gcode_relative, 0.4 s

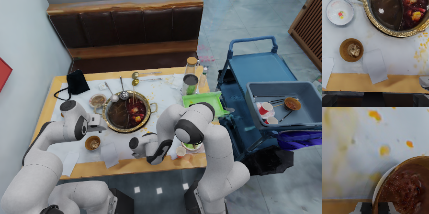R 271 9 52, 6 -31 -95, 13 -94 32, 6. L 327 329 356, 0 -2 -100, 2 -100 2, 78. Camera -124 -48 1258, 54 -3 -84, -8 -100 -2

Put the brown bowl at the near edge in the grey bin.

T1 G91 G1 X0.0 Y0.8 Z69.6 A0.1 B0.0 C-0.1 S0.0
